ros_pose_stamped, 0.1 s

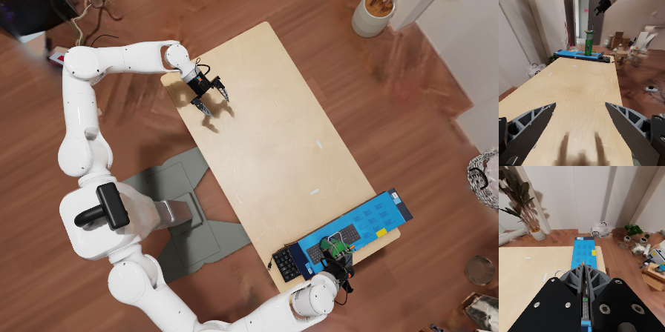R 625 -453 314, 76 7 -65, 9 -100 0, 4. L 457 253 204, 30 -81 -51, -94 -34 0, 82. Camera 388 -162 1407, 6 12 -99, 90 -43 0
right_pose: {position: {x: 0.6253, y: -0.4532, z: 0.3142}, orientation: {x: -0.906, y: -0.041, z: -0.420, w: 0.021}}
right_gripper: {position: 0.0037}
left_pose: {position: {x: 0.4566, y: 0.2534, z: 0.2037}, orientation: {x: 0.712, y: -0.496, z: 0.407, w: 0.286}}
left_gripper: {position: 0.0820}

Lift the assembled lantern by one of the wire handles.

right_pose: {position: {x: 0.6280, y: -0.4731, z: 0.3104}, orientation: {x: -0.906, y: -0.041, z: -0.421, w: 0.018}}
right_gripper: {position: 0.0000}
left_pose: {position: {x: 0.4567, y: 0.2535, z: 0.2038}, orientation: {x: 0.712, y: -0.496, z: 0.407, w: 0.286}}
left_gripper: {position: 0.0827}
